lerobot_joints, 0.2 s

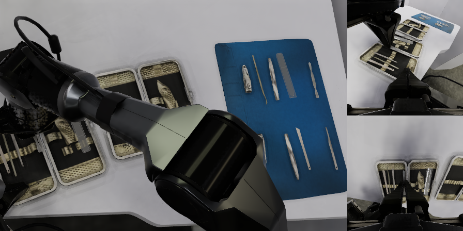R joints 48 124 -86 -3 58 32, 266 11 39, 1 -1 -100, 34 -94 1, 4. L joints -66 113 -14 -16 -59 -6, 171 29 18, 49 -63 -60, -73 -68 11, 0. Camera 2 -13 851, 32 -23 -92, -6 -97 22
{"right_j1.pos": 47.5, "right_j2.pos": 123.8, "right_j3.pos": -85.8, "right_j4.pos": -3.2, "right_j5.pos": 57.7, "right_j6.pos": 31.9, "right_grip.pos": 4, "left_j1.pos": -66.4, "left_j2.pos": 112.8, "left_j3.pos": -13.8, "left_j4.pos": -16.1, "left_j5.pos": -58.9, "left_j6.pos": -5.9, "left_grip.pos": 0}

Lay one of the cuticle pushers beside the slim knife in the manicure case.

{"right_j1.pos": 48.9, "right_j2.pos": 124.8, "right_j3.pos": -88.5, "right_j4.pos": -2.6, "right_j5.pos": 59.9, "right_j6.pos": 32.4, "right_grip.pos": 0, "left_j1.pos": -66.6, "left_j2.pos": 113.4, "left_j3.pos": -13.7, "left_j4.pos": -17.0, "left_j5.pos": -57.3, "left_j6.pos": -5.8, "left_grip.pos": 0}
